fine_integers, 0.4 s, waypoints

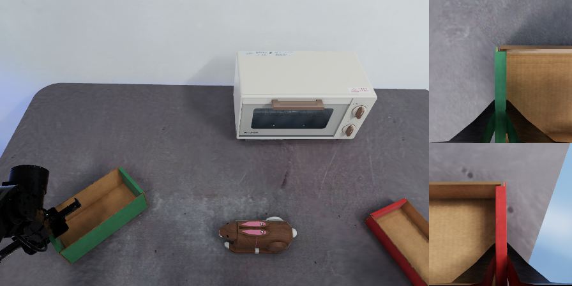R 125 -547 26, 19 -46 -87, -93 -38 0, 8. L 252 351 84, 17 17 -97, 68 -74 -1, 8. Camera 3 -5 739, 62 -1 -79, -1 -100 1
12472,-54674,2559,23130,-15570,6201,837,25169,35087,8417,-28180,-10963,-3312,839

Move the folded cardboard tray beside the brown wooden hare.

12476,-54681,2555,23117,-15562,6213,0,33608,21909,8884,-29762,-6751,-3737,0
